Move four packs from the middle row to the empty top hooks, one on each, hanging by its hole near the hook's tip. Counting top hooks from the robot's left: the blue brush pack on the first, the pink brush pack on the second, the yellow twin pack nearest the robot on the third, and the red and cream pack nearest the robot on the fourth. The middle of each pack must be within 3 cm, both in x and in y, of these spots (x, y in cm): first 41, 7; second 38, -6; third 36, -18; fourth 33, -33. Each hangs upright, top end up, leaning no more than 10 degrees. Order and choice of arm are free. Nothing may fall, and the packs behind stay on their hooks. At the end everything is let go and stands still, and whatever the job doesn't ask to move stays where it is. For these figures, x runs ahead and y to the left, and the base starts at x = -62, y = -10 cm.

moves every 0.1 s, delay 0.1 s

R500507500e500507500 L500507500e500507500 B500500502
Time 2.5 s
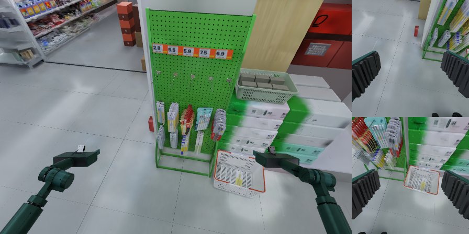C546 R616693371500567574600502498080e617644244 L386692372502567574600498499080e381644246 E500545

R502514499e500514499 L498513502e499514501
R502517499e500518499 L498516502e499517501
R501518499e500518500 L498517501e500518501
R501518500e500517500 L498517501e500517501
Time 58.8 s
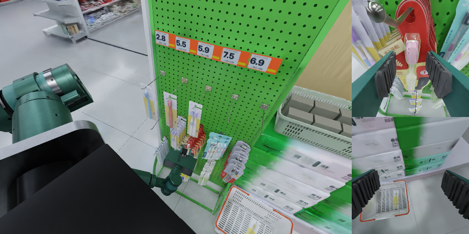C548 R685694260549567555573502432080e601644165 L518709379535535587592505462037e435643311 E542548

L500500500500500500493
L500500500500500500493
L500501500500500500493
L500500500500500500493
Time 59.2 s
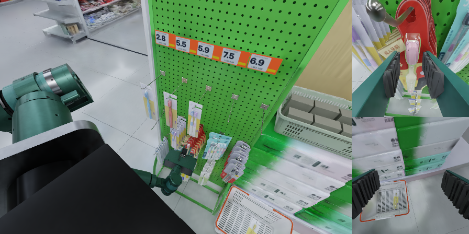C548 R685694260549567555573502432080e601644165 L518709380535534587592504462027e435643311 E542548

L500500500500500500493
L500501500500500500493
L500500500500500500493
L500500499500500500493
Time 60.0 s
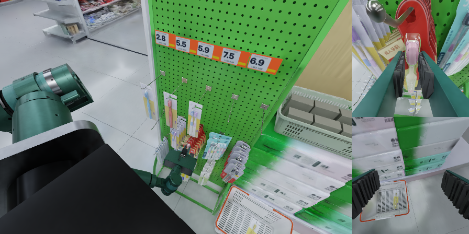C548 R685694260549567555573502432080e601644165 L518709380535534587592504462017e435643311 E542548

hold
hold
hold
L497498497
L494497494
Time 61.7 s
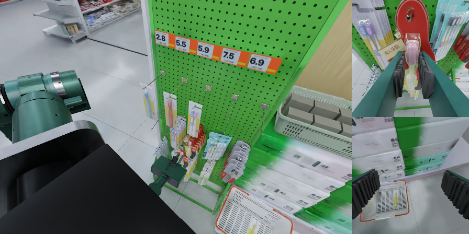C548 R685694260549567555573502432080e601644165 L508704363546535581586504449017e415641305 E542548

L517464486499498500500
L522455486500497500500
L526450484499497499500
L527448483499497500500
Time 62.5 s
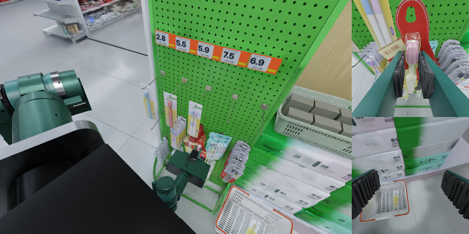C548 R685694260549567555573502432080e601644165 L528663350540536584589505456017e429639288 E542548

L528448483499497499500e546497498
L527449485499497500500
L522458488
L518466491500498499500e544498528
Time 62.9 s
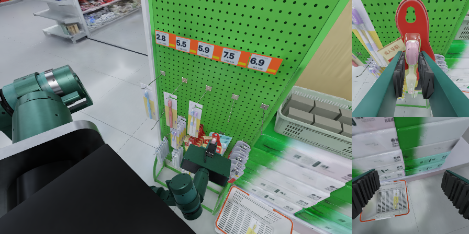C548 R685694260549567555573502432080e601644165 L539641343536537585591505459017e448637288 E542548

L514479501e535498528
L513486510
L510493512
L508497512e514500524
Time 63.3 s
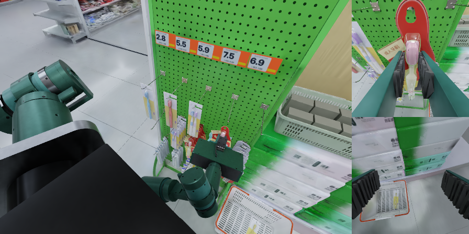C548 R685694260549567555573502432080e601644165 L545633344535537586592504461017e461637297 E542548

L505499509e513500528
L504499508
L502500504
Le503500506
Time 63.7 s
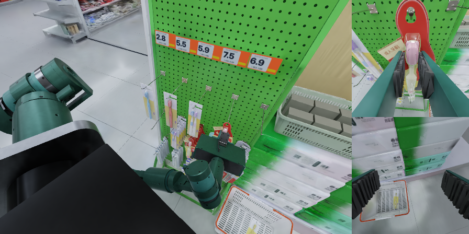C548 R685694260549567555573502432080e601644165 L547632347535537586592505461017e465636304 E542548

Le503500506
hold
hold
hold
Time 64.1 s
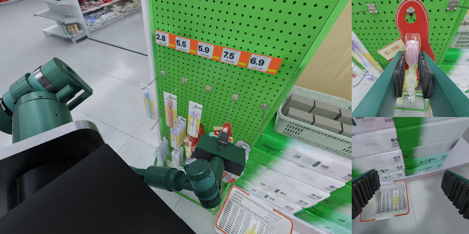C548 R685694260549567555573502432080e601644165 L547632348535537586592505461017e465636306 E542548

L501500503
L503499507500501500500
L503499507e505500522
L503500506501501499500e508498525
L504500507
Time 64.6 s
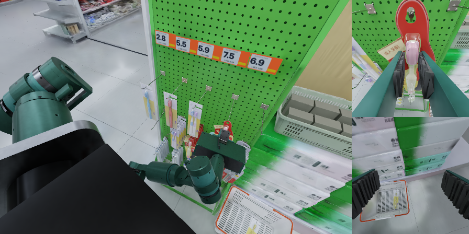C548 R685694260549567555573502432080e601644165 L548632350536537586591504460017e467636311 E542548

L503501507
L502502506
L502503505e506497517
L501502502e507497516
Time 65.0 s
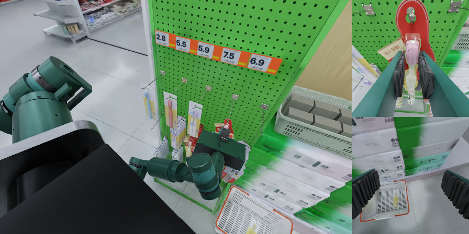C548 R685694260549567555573502432080e601644165 L549633352537536586591504459017e467636315 E542548

hold
hold
hold
L502502503
L503504505
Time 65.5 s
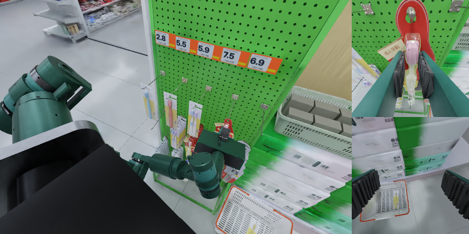C548 R685694260549567555573502432080e601644165 L549633353537536586591504459017e469635319 E542548

L503503508
L504502510e505496516
L504503508e506496517
L503504507
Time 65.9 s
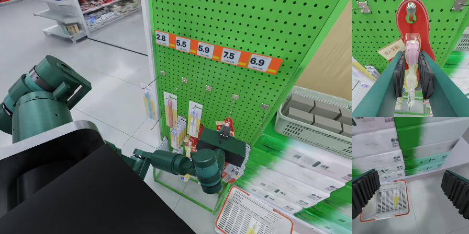C548 R685694260549567555573502432080e601644165 L551634356537536586591504459017e470634322 E542548

L501502504500500501521
L500501501500500501521
L500500500500500500512
hold
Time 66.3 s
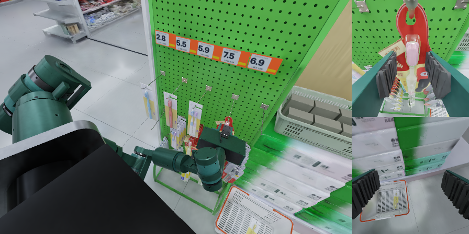C548 R685694260549567555573502432080e601644165 L551635357537536586591504459037e470634324 E542548

hold
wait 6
L498502495
L495502491
L489503481
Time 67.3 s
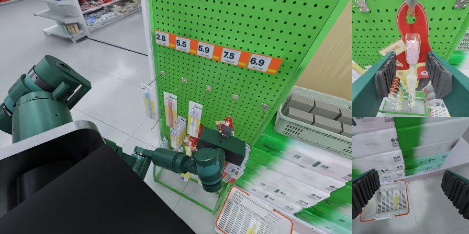C548 R685694260549567555573502432080e601644165 L551635356536536586591505459038e470634324 E542548

L485505472
L484506469e496503488
L484505470e496502489
L489503479
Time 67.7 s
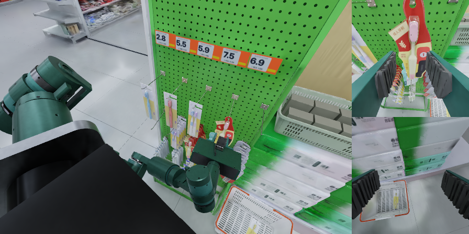C548 R685694260549567555573502432080e601644165 L545637345536536586591505459038e468635319 E542548

L493503487
L496501494
hold
hold
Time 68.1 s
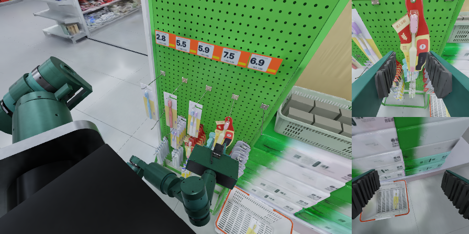C548 R685694260549567555573502432080e601644165 L542638340537536586591505459038e467636316 E542548

hold
hold
hold
hold
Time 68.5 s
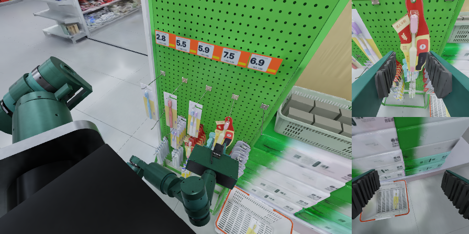C548 R685694260549567555573502432080e601644165 L542638340537536586591505459038e467636316 E542548

hold
hold
hold
hold
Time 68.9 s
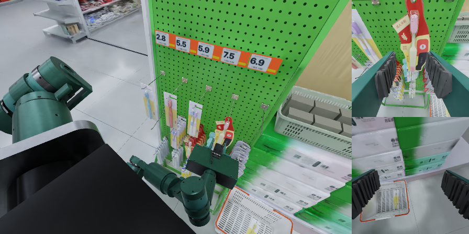C548 R685694260549567555573502432080e601644165 L542638340536536586591505459038e467636316 E542548

hold
hold
hold
hold
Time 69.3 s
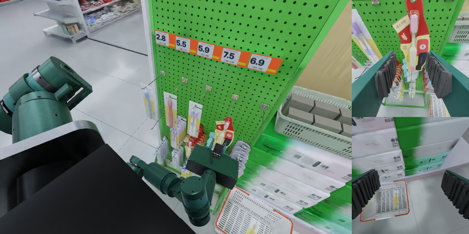C548 R685694260549567555573502432080e601644165 L542638340536537586591505459038e467636316 E542548

done
